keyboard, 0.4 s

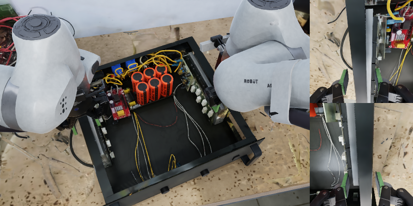R 186 666 373, 0 100 -1, 92 0 39, 53. L -174 656 304, 0 100 0, 92 0 39, 53. Camera 771, 0 87 49, 100 0 0

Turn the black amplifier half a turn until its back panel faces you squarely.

R> f1 w1 x43 L> f1 w1 x42
